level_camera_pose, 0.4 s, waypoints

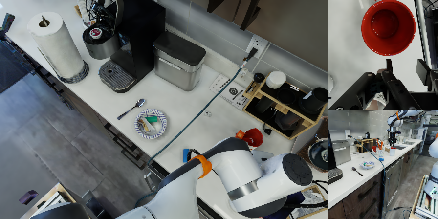R 268 789 79, -4 100 -3, -83 -5 -56, 42. Camera 944, 0 89 45, 100 0 0
R567697270496600497417495444042

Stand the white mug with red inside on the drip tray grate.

R591703252485598511436499423042
